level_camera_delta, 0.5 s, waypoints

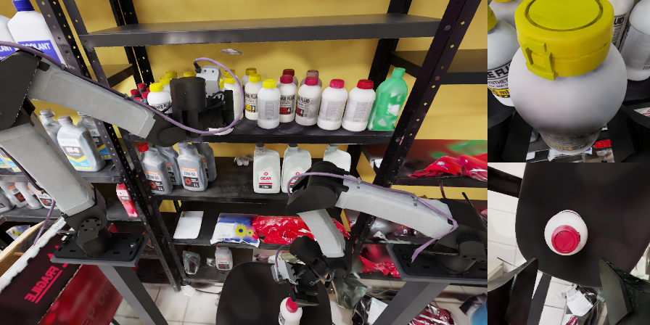R 143 800 338, -55 83 -9, -13 2 99, 69. L -85 279 637, 23 7 97, 97 2 -24, 74. Camera 375, -2 59 80, 100 4 0

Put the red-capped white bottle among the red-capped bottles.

R508511497502503499501 L500500500500500500459
